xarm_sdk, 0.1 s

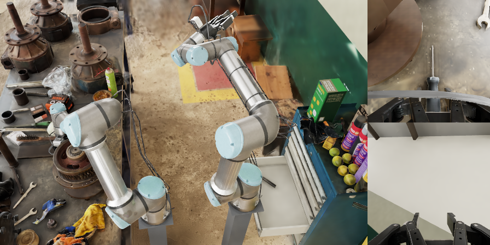R 485 -206 1403, 42 -83 37, -87 -25 43, 56. L 379 653 684, -25 6 -97, 22 97 0, 48. Camera -790 202 2138, 67 -10 -73, -15 -99 0
right.set_servo_cartesian([484.9, -205.9, 1403.2, 48.8, -55.6, 62.7])
right.set_gripper_position(544)
left.set_servo_cartesian([379.4, 653.5, 684.2, -180.0, -15.1, 167.1])
left.set_gripper_position(467)

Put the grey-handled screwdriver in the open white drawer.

right.set_servo_cartesian([485.0, -205.8, 1403.0, 48.9, -55.6, 62.6])
right.set_gripper_position(547)
left.set_servo_cartesian([379.1, 653.5, 683.6, -179.9, -15.2, 167.3])
left.set_gripper_position(463)
